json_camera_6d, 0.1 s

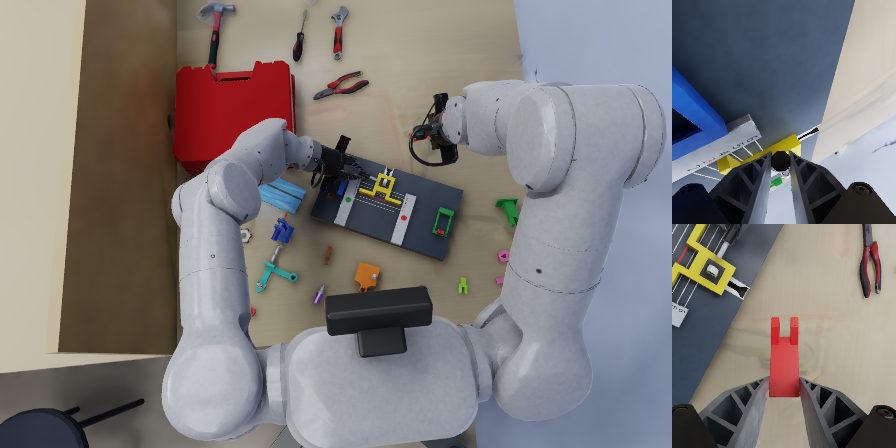R 213 -202 963, -10 -11 99, -16 -98 -13, 19. L 70 -125 1094, 79 22 57, 38 -91 -18, 11. Camera 1057, 0 -30 -95
{"right": {"position": [0.213, -0.202, 0.963], "rotation": [-0.982, 0.168, -0.081, -0.157, -0.979, -0.127], "gripper": 0.019}, "left": {"position": [0.070, -0.125, 1.094], "rotation": [-0.478, -0.362, 0.801, 0.384, -0.906, -0.180], "gripper": 0.011}}

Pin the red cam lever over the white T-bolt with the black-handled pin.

{"right": {"position": [0.200, -0.195, 0.960], "rotation": [-0.949, 0.316, 0.001, -0.313, -0.940, -0.134], "gripper": 0.000}, "left": {"position": [0.070, -0.125, 1.094], "rotation": [-0.478, -0.361, 0.801, 0.383, -0.906, -0.179], "gripper": 0.000}}
